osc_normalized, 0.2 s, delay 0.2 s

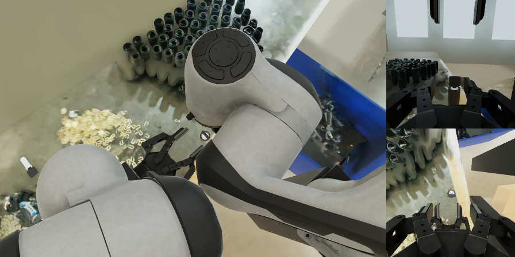R 313 -124 184, 0 0 -100, -100 1 0, 58. L 321 -79 73, 2 -100 1, -100 -2 2, 45. Camera 210 5 892, 15 -13 -98, -65 -76 0

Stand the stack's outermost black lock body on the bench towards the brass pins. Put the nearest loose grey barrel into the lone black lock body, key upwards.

[0.000, 0.000, 0.000, 0.000, 0.000, 0.000, -0.37, 0.001, 0.022, 0.035, -0.005, 0.000, 0.005, -0.06]
